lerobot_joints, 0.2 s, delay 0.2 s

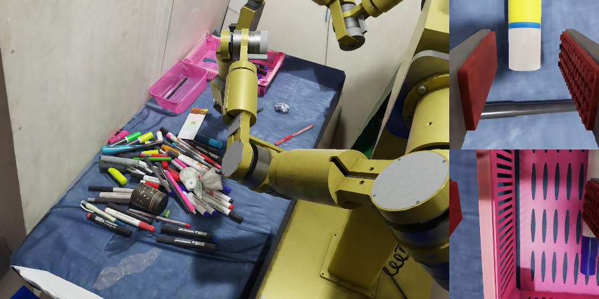R joints -52 92 -125 95 21 -112 -136, 550 -253 92, 21 13 -97, 1 -99 -14, 66. L joints -135 -111 155 -63 -34 75 -49, 497 -95 47, 14 -41 -90, -37 -87 33, 35. Camera 119 747 865, 29 -61 -74, -91 -43 0
{"right_j1.pos": -51.8, "right_j2.pos": 92.0, "right_j3.pos": -125.4, "right_j4.pos": 95.4, "right_j5.pos": 21.1, "right_j6.pos": -112.1, "right_j7.pos": -136.0, "right_grip.pos": 80, "left_j1.pos": -135.1, "left_j2.pos": -111.3, "left_j3.pos": 155.4, "left_j4.pos": -63.1, "left_j5.pos": -33.6, "left_j6.pos": 74.6, "left_j7.pos": -48.8, "left_grip.pos": 43}

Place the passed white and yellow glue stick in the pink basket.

{"right_j1.pos": -51.8, "right_j2.pos": 92.0, "right_j3.pos": -125.4, "right_j4.pos": 95.4, "right_j5.pos": 21.1, "right_j6.pos": -112.1, "right_j7.pos": -136.0, "right_grip.pos": 82, "left_j1.pos": -134.0, "left_j2.pos": -112.7, "left_j3.pos": 154.5, "left_j4.pos": -60.9, "left_j5.pos": -31.7, "left_j6.pos": 74.0, "left_j7.pos": -47.6, "left_grip.pos": 45}
